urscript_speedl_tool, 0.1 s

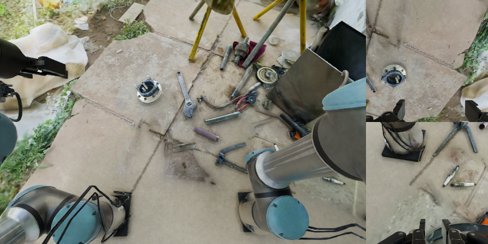R 628 612 113, -38 92 -7, -20 0 98, 28. L -350 373 303, -1 90 44, -100 0 -2, 88. Camera 782, 3 91 41, 100 -3 0

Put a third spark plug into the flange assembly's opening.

speedl(in_tool([-0.247, -0.098, -0.076, -0.32, 0.38, 0.56]), a=5) # right
rq_move(173) # right
speedl(in_tool([0.000, 0.000, 0.000, 0.00, 0.00, 0.00]), a=5) # left
rq_move(0) # left
